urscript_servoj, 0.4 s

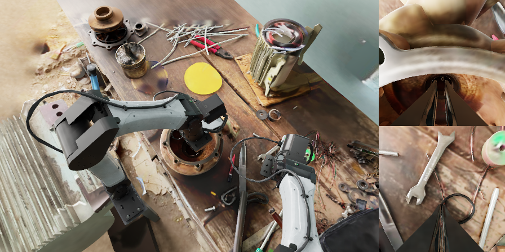R joints 34 136 108 -42 1 4, 449 25 14, 30 17 -94, 50 -87 0, 5. L joints -5 91 54 -44 -1 -5, 293 247 47, 16 0 -99, 0 -100 0, 17. Camera 87 4 803, 26 36 -90, 81 -58 0
servoj([0.5908, 2.3735, 1.8850, -0.7303, 0.0242, 0.0659]) # right
rq_move(242) # right
servoj([-0.0889, 1.5817, 0.9443, -0.7766, -0.0193, -0.0932]) # left
rq_move(211) # left

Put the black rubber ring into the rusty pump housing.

servoj([0.6129, 2.3192, 2.0625, -1.0411, 0.0053, 0.0323]) # right
rq_move(255) # right
servoj([-0.0107, 1.5029, 1.3066, -1.1894, 0.0032, -0.0075]) # left
rq_move(210) # left
